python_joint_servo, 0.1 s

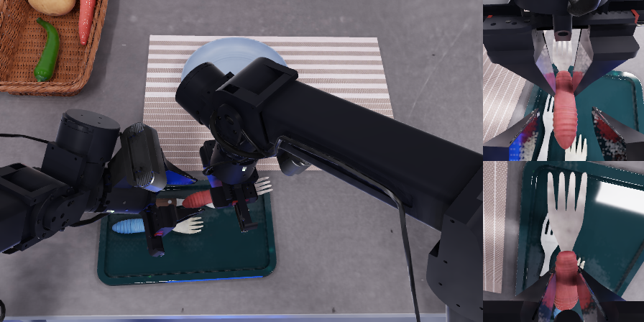R joints 45 116 96 -63 -8 121, 280 10 76, -2 18 -98, -97 -24 -2, 18. L joints -26 86 43 -5 36 36, 270 48 91, 20 -77 -61, -97 -23 -2, 46. Camera 0 3 699, 47 -4 -88, -3 -100 3
right.servo_j([0.777, 2.020, 1.674, -1.093, -0.135, 2.115])
right.gripper.move(0.018)
left.servo_j([-0.457, 1.501, 0.742, -0.090, 0.627, 0.630])
left.gripper.move(0.046)

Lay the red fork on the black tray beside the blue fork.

right.gripper.move(0.000)
left.servo_j([-0.465, 1.523, 0.730, -0.049, 0.618, 0.613])
